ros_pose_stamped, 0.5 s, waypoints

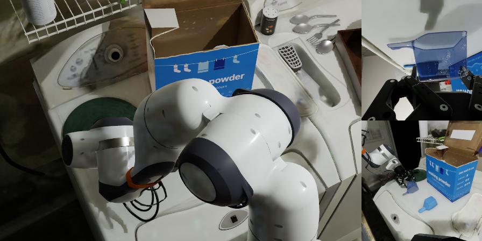R 464 -16 61, 4 -81 -59, 100 -2 9, 75. Camera -171 280 1193, 52 -24 -82, -43 -90 0
pose: {position: {x: 0.4645, y: -0.0159, z: 0.0611}, orientation: {x: 0.650, y: 0.611, z: -0.294, w: 0.344}}
gripper: {position: 0.0749}

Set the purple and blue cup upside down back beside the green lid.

pose: {position: {x: 0.4772, y: -0.0048, z: 0.0568}, orientation: {x: 0.642, y: 0.617, z: -0.289, w: 0.351}}
gripper: {position: 0.0352}
